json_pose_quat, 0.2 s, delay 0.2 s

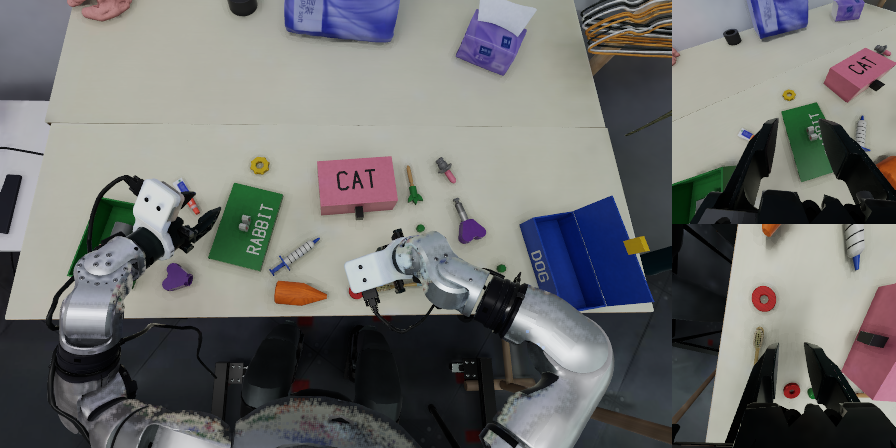R 271 -46 48, 4 20 -98, 87 48 13, 27. L 293 259 139, 78 -29 -55, -35 -94 0, 45. Camera 146 34 691, 27 2 -96, 19 -98 3
{"right": {"position": [0.271, -0.046, 0.048], "rotation": [0.035, -0.500, -0.860, -0.098], "gripper": 0.027}, "left": {"position": [0.293, 0.259, 0.139], "rotation": [0.083, 0.867, -0.157, 0.466], "gripper": 0.045}}

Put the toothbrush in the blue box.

{"right": {"position": [0.270, -0.095, 0.052], "rotation": [0.043, -0.538, -0.836, -0.092]}, "left": {"position": [0.293, 0.259, 0.138]}}
